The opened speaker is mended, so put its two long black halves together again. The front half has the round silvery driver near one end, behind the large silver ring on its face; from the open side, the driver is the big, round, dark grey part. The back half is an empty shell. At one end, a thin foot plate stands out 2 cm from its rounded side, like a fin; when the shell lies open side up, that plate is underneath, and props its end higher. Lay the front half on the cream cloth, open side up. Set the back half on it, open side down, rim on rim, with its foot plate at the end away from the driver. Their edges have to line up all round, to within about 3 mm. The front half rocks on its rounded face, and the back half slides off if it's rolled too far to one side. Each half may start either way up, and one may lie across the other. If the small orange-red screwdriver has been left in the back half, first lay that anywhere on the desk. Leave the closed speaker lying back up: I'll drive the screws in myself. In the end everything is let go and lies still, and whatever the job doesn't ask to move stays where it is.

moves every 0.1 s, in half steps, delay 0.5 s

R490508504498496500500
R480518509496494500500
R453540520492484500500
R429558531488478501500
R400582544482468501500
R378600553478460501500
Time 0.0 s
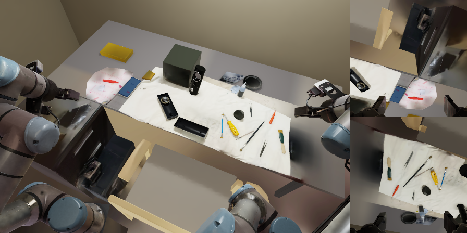C556 R621660358502588548400498508087 L397661374503589546400499507088

R361614560474454499500
R351622564474450497500
R345626565472448495500
R343628565472448493500
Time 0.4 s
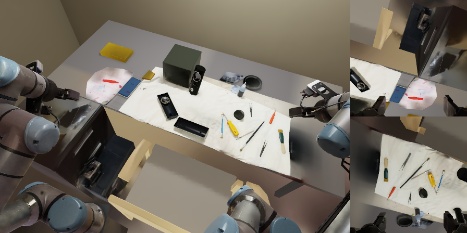C556 R615665360499589545400498501087 L397661374503589546400499507088

R343630565472448493500
R343630563472448491500
R343630563474446489500
R343626565474446489500
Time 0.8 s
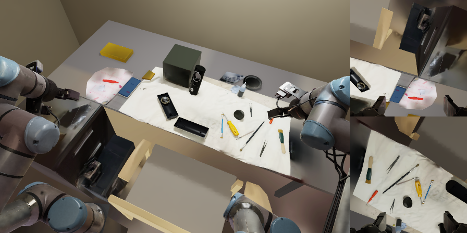C556 R599678368492594534402498482087 L397661374503589546400499507088

R343626565477444487500
R343626567477444485500
R343626567477444483500
R343628567477444483500
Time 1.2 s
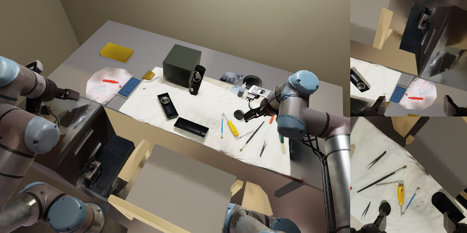C556 R581694376489597521408497462087 L397661374503589546400499507088

R345628567479444481500
R345628567479442481500
R351630564481444481500
R355630562483446481500
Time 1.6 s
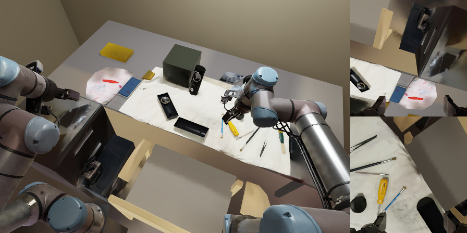C556 R562709384491599508419497442087 L397661374503589546400499507088

R378624551487454483500
R396618542489460485500
R429596529492472490500
R453578518494480492500
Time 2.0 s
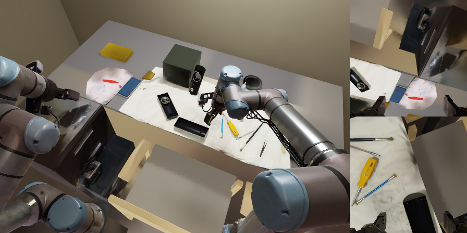C556 R544724392498600498434497425087 L397661374503589546400499507088

R474552511498488496500
R486532505498494498500
R492518504
R496508502
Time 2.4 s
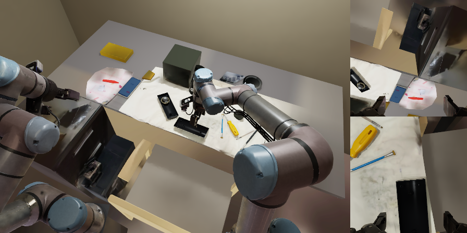C556 R530739398505600492449496414087 L397661374503589546400499507088

R496504502
hold
hold
hold
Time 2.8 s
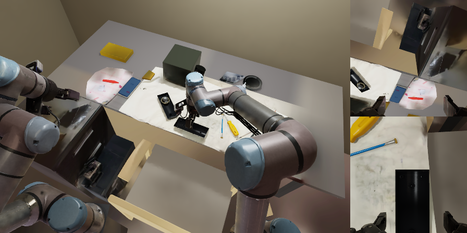C556 R527745399508599491453496412087 L397661374503589546400499507088

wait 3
R504508498502500498500
R506516496
R512536493506500496500
R519554489508500494500
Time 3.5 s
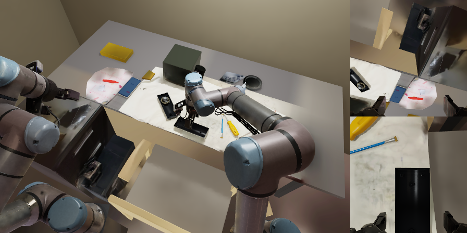C556 R526745399508599491453496412087 L397661374503589546400499507088

R519564489508500494500
R519568489506500496500
R514558491
R510548492
R508532494
R506520496
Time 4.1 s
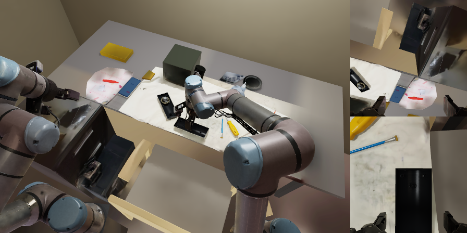C556 R528749399509599494453499412087 L397661374503589546400499507088

R506512498
R506506498
R504504498
hold
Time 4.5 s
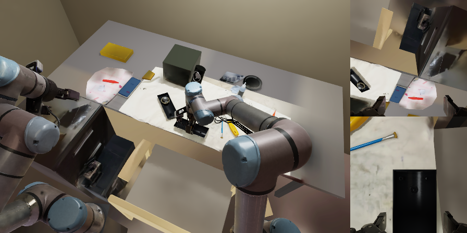C556 R529756398510599496454501411087 L397661374503589546400499507088

hold
hold
hold
hold
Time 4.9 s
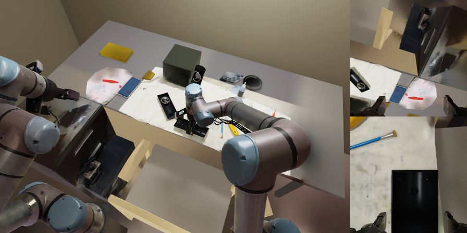C556 R529757397510599496453501411087 L397661374503589546400499507088

R500498500500500500460
R500498500500500500460
R500498500500500500460
hold
R500498502500500500460
R500498502500500500460
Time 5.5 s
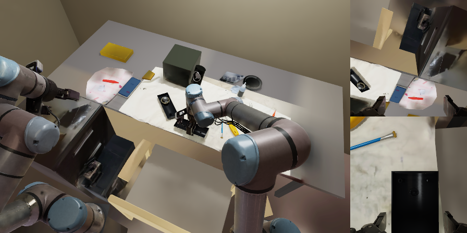C556 R530758397510599495453501412087 L397661374503589546400499507088

R500498502502500500460
R500498502502500500460
R498490502
R498482500
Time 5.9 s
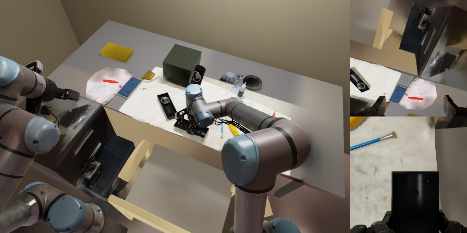C556 R530758397510599495453500412071 L397661374503589546400499507088

R498458498498498500490 L514504505502500494500
R498434498 L528506507505500488500
R494404496486494507490 L565514517511500472500
R492382494475490515490 L597520524518500459500
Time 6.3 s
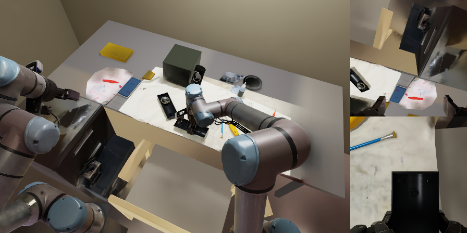C556 R530757398510599496453501412071 L397661374503589546400499507088

R488374489455484528490 L637530534523502441500
R487372487438480541490 L666536541527502427500
R481376483425480557490 L688540546528506419500
R477380481419482569490 L700540547528510413500
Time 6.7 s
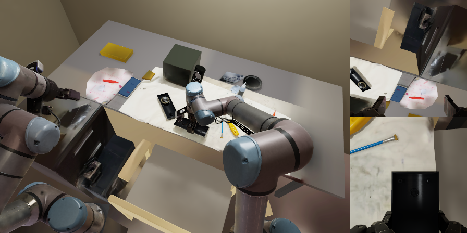C556 R530752397510599495454500411071 L399661375505588547400502507088

R475382481418488581490 L704542547526516413500
R473382483420496589490 L706544545522520413500
R473380485426508595490 L706544543520526415500
R471378487432518599490 L706544541518532417500
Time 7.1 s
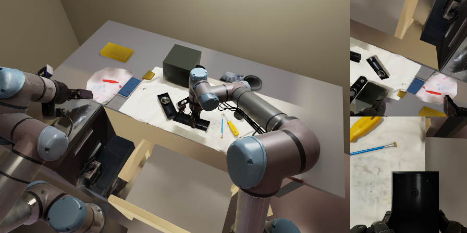C556 R528737396499597476462478410071 L416665380526579555404526509088

R470376491440532601490 L704544539515536421500
R470376493448544602490 L706544539515542423500
R470374497456560596490 L708546539513546425500
R472374499462572592490 L710550539513552429500
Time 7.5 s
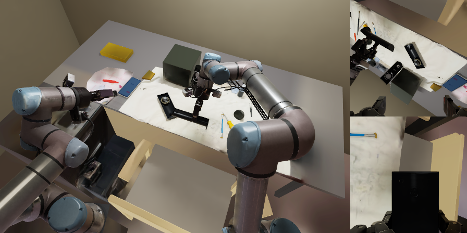C556 R525723394472578445480439424071 L441670387555558560420557519088

R474384501469578579490 L701548537511552434500
R476390503475580567490 L685548532511550442500
R482412503482570549490 L647544524508542456500
R488432503486558535490 L613536517507534466500
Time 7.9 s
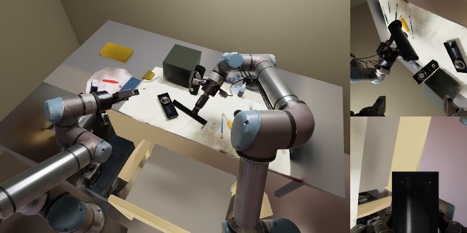C556 R521708391438543435503418443071 L464674392578533554445577533088

R492458504491538522490 L574526511505522478500
R496476502495524514490 L544516506503514488500
R498488502498512506490 L524510503502508494500
R500494500498506504490 L512504501
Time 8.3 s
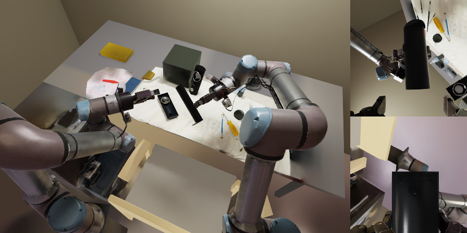C556 R518694391411510455514414452071 L488679397593507537475586545088

L506502500
hold
hold
hold
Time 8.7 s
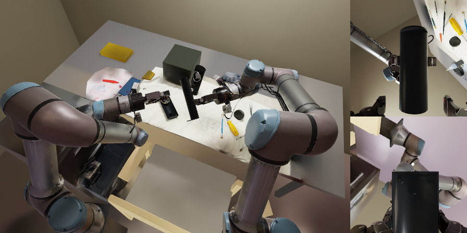C556 R517689391405501469515413452071 L497682399596499529487587548088

hold
hold
hold
L510502498
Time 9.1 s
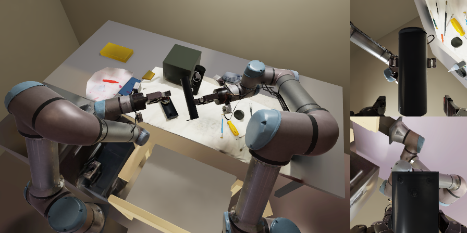C556 R517688391404500471515413452071 L497682399596498528488586549088

L522504497498498500500
L550510496
L572514493
L590516498
L600514502498498500500
L594510508
L587506514
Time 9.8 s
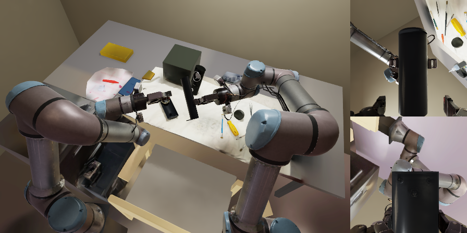C556 R517688391404500471515413453071 L499682399596498528488587549088

L567504513
L552502512
L532502509
L518500507
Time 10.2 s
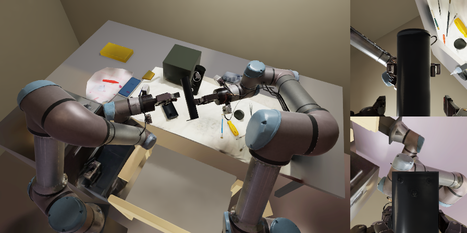C556 R517689391404500471515413453071 L510684398596498528488587548088

L510500504
L504500502
hold
hold
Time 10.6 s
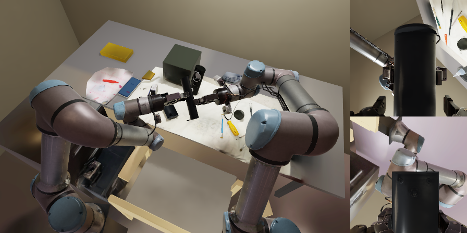C556 R517689391404500471515413453071 L518684400596498529487587548088

hold
L500502500500500500460
L500502500500500500460
L500500500500500500460
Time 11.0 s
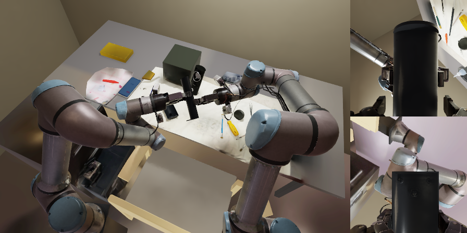C556 R517689391404500471515413453071 L519684400596498529487587548088

hold
L500500500500500500460
L500500500500500500460
L500500500500500500460
L500500500500500500460
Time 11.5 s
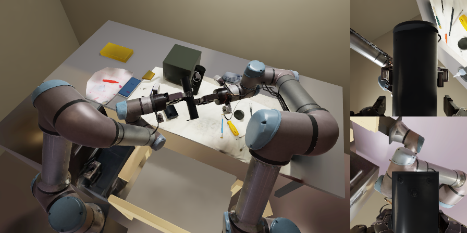C556 R517689391404500471515413453071 L519684400596498529487587547073

R498500500500500500517
R498500500500500500517
R498500500500500500517
R498500500500500500517
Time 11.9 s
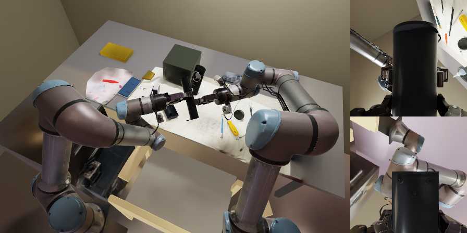C556 R517689391404500471515413453071 L519684400596498529487587547071

R510500504500500500517 L490500498
R522500507 L478502495
R550498510502500498500 L454516504492494508490
R575498513504500496500 L429530513485488517490
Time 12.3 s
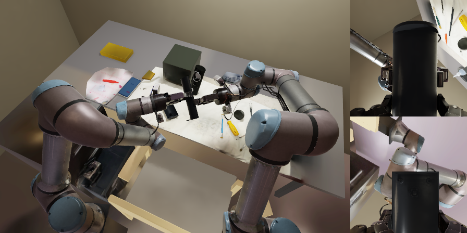C556 R517689391404500471515413453071 L519684400596498529487587547071

R606490505507502488500 L402556536471478533490
R630482496511502480500 L381580555458470548490
R639472480515504473500 L366606578447462564490
R640468466515504467500 L358624592439458575490
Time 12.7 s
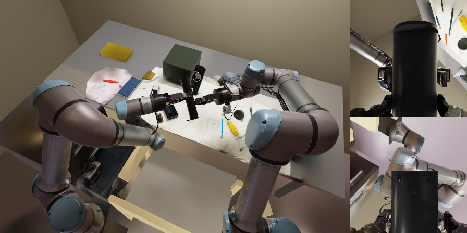C556 R518688392404500471515413452087 L518685400596499529487587547071

R618470465515506469500 L353636602432456585490
R596476466513506471500 L349642606430456591490
R563484475509504478500 L347644605428460595490
R539490484505502486500 L345642605428464597490
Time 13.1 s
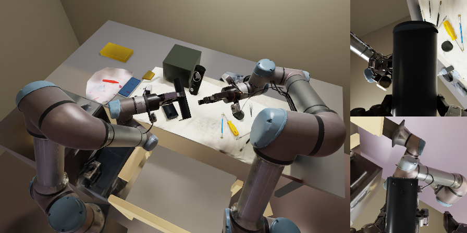C556 R531687392404506471510414450087 L506692405591517537470589533071

R522494491502502492500 L343640605428470599490
R512498495 L343638605426476601490
R506498496 L352632598428482595490
R504500498 L362620590430486587490
